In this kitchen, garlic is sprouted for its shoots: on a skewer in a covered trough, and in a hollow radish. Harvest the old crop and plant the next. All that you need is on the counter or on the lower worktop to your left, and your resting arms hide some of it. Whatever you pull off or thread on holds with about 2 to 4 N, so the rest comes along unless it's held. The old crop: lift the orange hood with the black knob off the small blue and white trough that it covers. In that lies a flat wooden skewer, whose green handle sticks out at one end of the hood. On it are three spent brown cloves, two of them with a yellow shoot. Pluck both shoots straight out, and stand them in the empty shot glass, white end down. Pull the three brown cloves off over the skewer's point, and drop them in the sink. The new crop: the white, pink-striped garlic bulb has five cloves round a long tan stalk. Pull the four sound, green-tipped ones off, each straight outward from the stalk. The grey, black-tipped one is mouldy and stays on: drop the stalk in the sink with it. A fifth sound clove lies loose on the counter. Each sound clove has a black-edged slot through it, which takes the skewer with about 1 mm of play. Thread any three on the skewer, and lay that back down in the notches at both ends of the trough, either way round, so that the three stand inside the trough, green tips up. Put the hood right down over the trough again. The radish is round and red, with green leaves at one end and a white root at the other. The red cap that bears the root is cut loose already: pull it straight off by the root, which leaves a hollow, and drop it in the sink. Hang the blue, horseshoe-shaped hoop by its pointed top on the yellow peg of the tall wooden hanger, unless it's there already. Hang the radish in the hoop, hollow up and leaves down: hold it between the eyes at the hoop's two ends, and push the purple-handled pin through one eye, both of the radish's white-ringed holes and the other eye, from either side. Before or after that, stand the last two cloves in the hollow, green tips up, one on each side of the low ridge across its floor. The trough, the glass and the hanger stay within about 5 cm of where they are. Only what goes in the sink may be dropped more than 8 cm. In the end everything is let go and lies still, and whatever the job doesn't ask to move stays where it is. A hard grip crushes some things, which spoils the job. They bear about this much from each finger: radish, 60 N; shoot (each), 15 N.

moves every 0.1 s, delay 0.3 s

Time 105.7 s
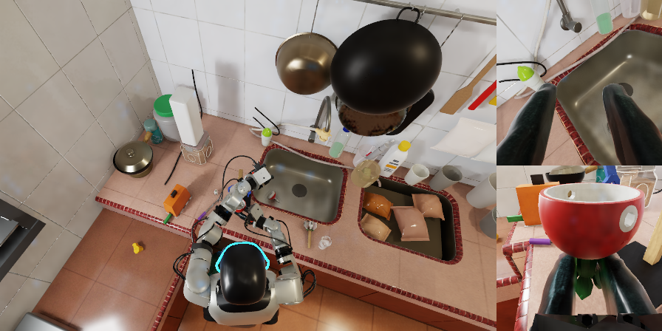C557 R491763363418516555556505583017e543755295 L524732392564535568555541427034e469723324

R499498494502501498490 L471481486490499504500
R499498494 L473484488492499504500
R499498494 L473488487491499504500
R500499494501501499490 L469489487490498504500
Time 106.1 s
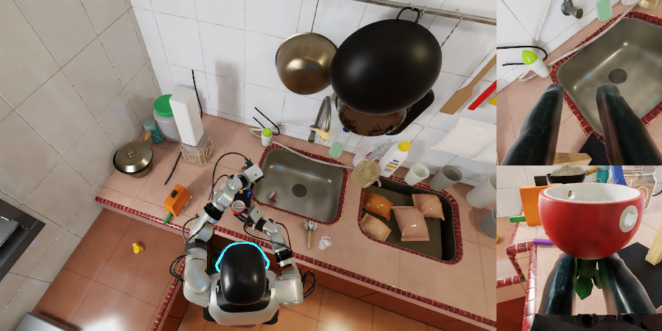C557 R491762361419515556557503582017e543756292 L515727389562544565554536424027e462720325

R500500496 L475492490493498503500
R501500497 L475497489492498503500
R501500497500501498490 L470500488491498504500
R501501497 L462505488490496505500
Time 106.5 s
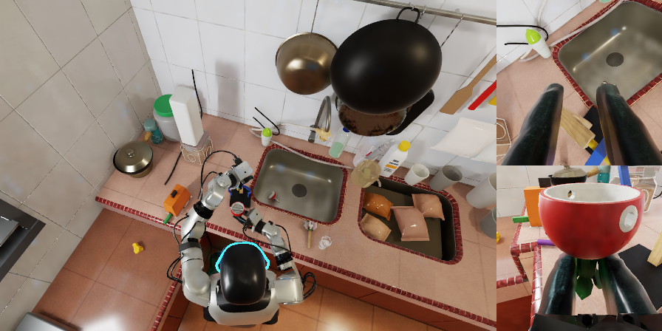C557 R490760358419515557557501582017e543757290 L504722384557555562555531422027e456714325

R501502498 L464510487490496504500
R501502500 L467516486491496503500
R502503500 L467521487490495503500
R502503500 L479514491493497502500
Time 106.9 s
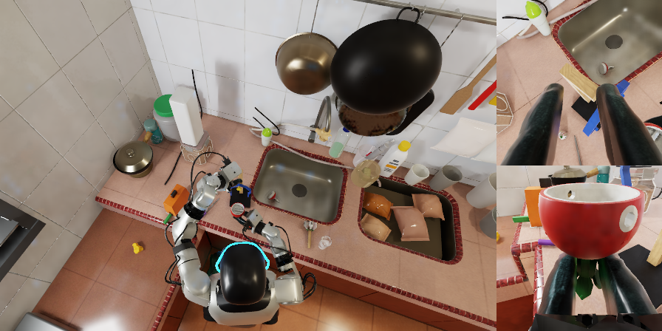C557 R490760357420515558558500581017e544757289 L493722380551564558557525422027e449711323

R502503501 L480515492494497502500
R501503502 L477522490494496502500
R501503503 L477520491494496501500
R501501504 L480519491495496500500
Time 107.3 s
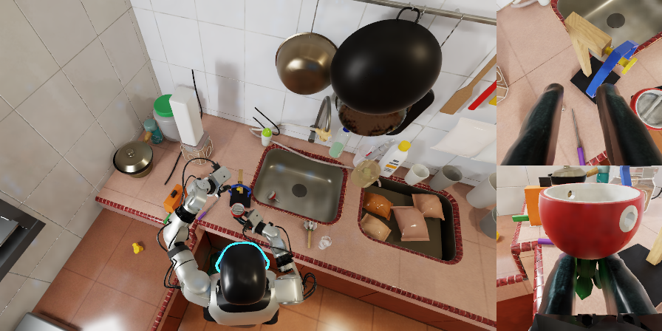C557 R490760357420515558558500581017e544757289 L481729375546572553560519422027e442712320

R501500505499500500490 L478521492495496500500
R501500505 L477523492495496500500e484507487
R501501505 L478523492496496500500e484506487
R501502505498500501490 L480527490495496500500
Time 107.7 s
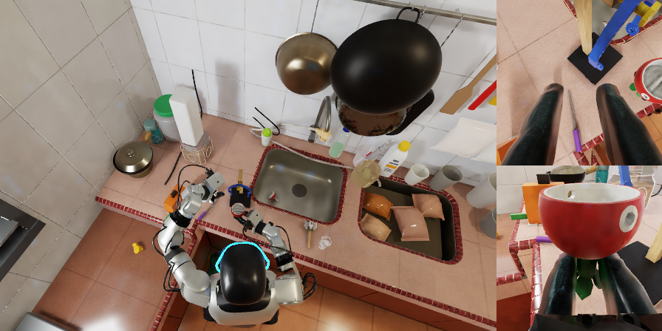C557 R491761358420516558559500581017e544757289 L473738372541577548563514423027e437716316

R501501506 L480531489494496500500
R501500506 L479529491495495500500
R501501506498500502490 L479527492496495500500
R500500506 L479527492497495500500
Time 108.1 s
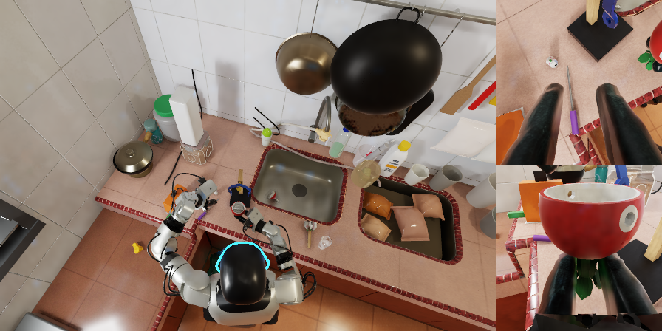C557 R491762359420518557559501581017e544756291 L465749367538582544567509426027e432720311

R500499505 L485516496498496499500
R500499504 L487514497499496499500
R499499504 L486515498499496499500
R499499505499500501490 L484517496498496500500
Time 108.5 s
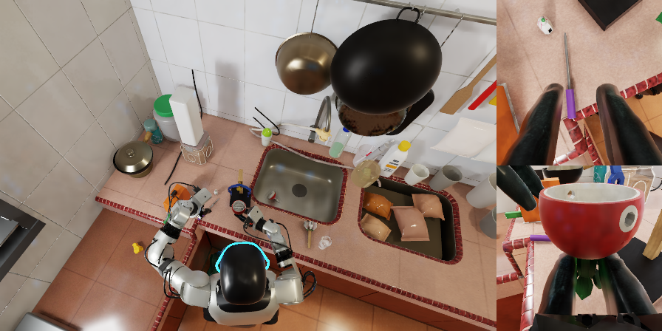C557 R491763361420518557559503581017e543756292 L459761363535585539570504429027e429725306

R500498504 L486512498499496500500
R500498504 L487510499499496500500
R500499503 L489508500499497500500
R500499503 L490505501
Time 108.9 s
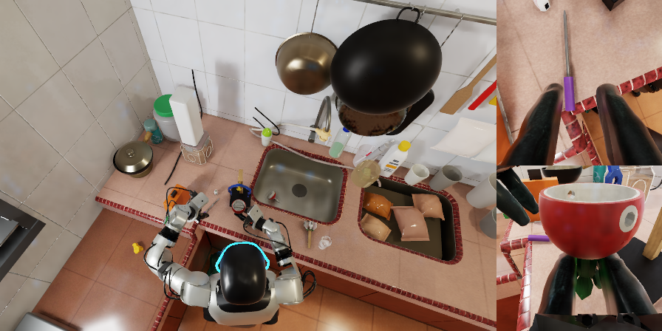C557 R491763362420518557559503581017e543756293 L456767360534586537572501431027e428727304

R500498502 L490506500500497501500
R499497502 L490507498499497501500
R499497503500499501490 L490506499
R499497503 L492504500
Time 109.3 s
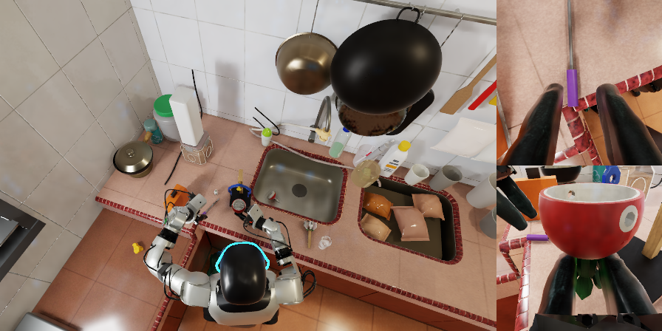C557 R491764363420519557559504581017e543755294 L454770360534586537573500432027e428728302

R500499502 L492503500
L492503500
L492502500
L493501501
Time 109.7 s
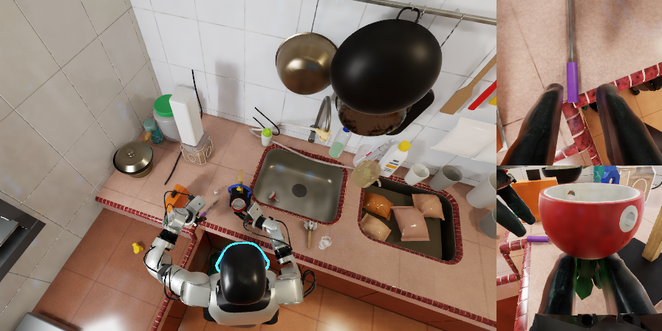C557 R491763363420519556558504581017e543755295 L453773359534587536574499433027e427729302

L494499501
L494499501
L494499501
L494499501
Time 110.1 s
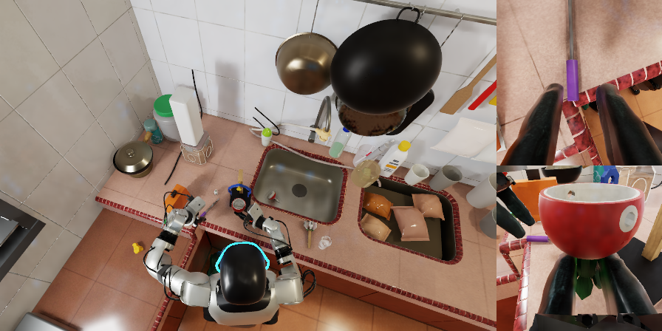C557 R491763363420519556558505581017e543755295 L452774359534587536574499433027e427729301

L495499501
L497499501
L498499501
hold
hold
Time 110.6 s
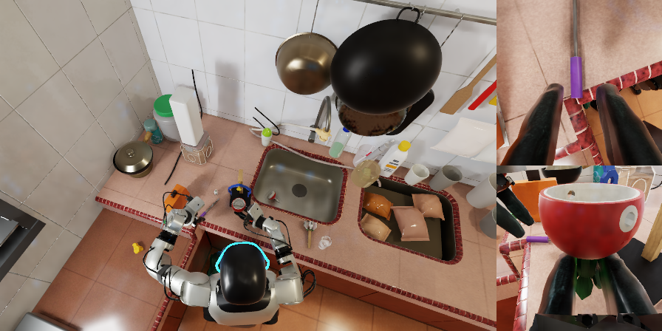C557 R491763363419519556558505581017e543755295 L451774359533587537575500434027e427729301

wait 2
L502504502499499500500
L503509504
L505512505
L505512505499500501500
L505509505
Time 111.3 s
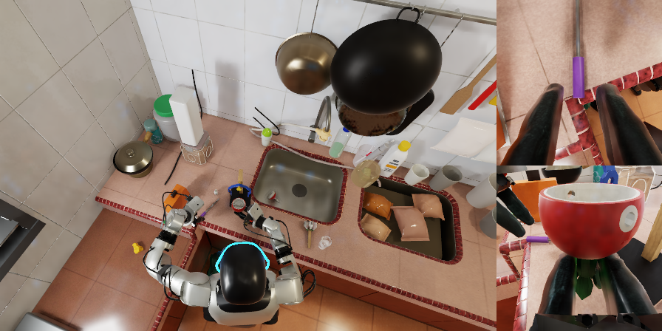C557 R491763363419519556558505581017e543755295 L450774359532587537575500434027e427729301

L505508504
L505508504500500501500
L505507504
L504506503
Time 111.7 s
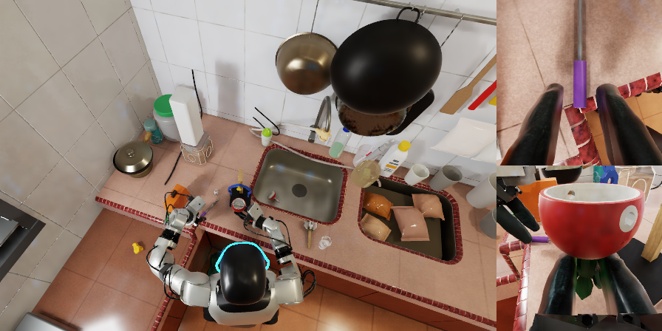C557 R491763363419519556558505581017e543755295 L451778361532588536577499436027e429731303

L504505503
L505503502
L504501501
L504500501
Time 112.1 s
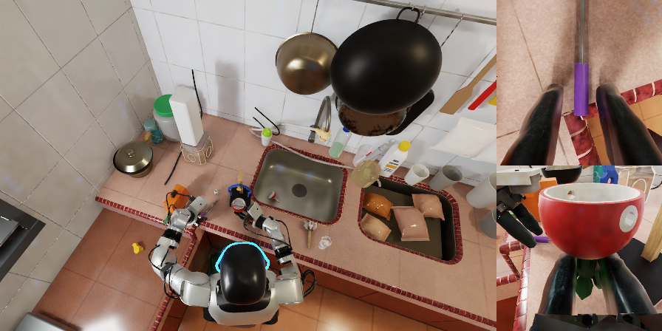C557 R491763363419519556558505581017e543755295 L452781362531588536577499436027e431733303

L504499501
L504499501
L504500501
L503500500
hold
